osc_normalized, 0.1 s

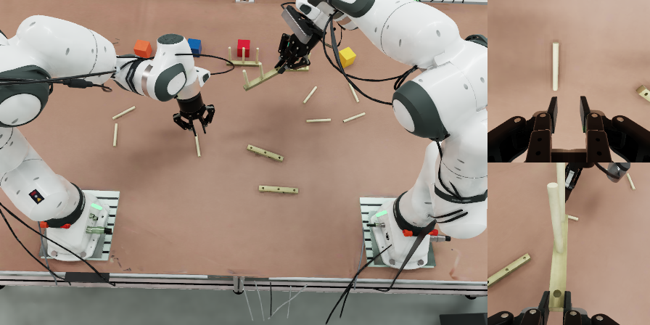R 426 -119 242, -30 54 -78, 87 48 0, 17. L 270 142 101, -26 -14 -96, 27 -96 7, 29. Camera -315 0 1169, 40 -1 -91, 2 -100 2

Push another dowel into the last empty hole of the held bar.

[0.000, 0.000, 0.000, 0.000, 0.000, 0.000, 1.00, -0.029, 0.026, -0.033, 0.040, -0.059, -0.017, 0.21]
